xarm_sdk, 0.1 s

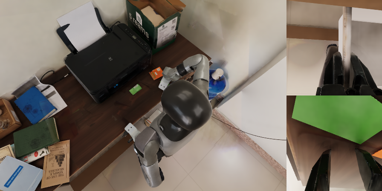R 261 -248 13, 15 -38 -91, 93 37 0, 32. L 113 130 -65, 46 -2 -89, 14 -99 9, 6. Camera -69 200 896, 34 -25 -91, -58 -81 0
right.set_servo_cartesian([261.2, -248.3, 12.6, -179.7, 24.0, 111.6])
right.set_gripper_position(337)
left.set_servo_cartesian([112.7, 129.8, -65.2, 174.1, -26.8, 10.6])
left.set_gripper_position(68)

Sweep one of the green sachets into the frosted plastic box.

right.set_servo_cartesian([254.9, -236.1, 10.3, -179.7, 24.0, 112.0])
left.set_servo_cartesian([112.5, 130.0, -65.2, 174.2, -26.8, 10.6])
left.set_gripper_position(0)
